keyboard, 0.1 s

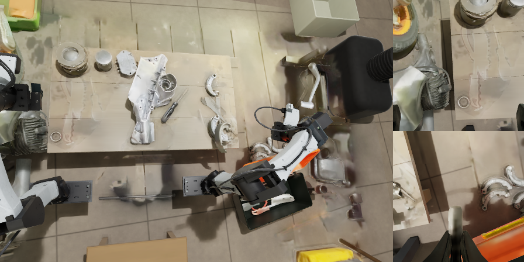R 532 851 196, 4 96 28, 99 1 -16, 11. L -311 715 234, -2 89 46, 100 2 2, 97. Camera 1278, 24 95 20, 97 -24 0

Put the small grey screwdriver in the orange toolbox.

R> d19 f4 s21 e6 x11
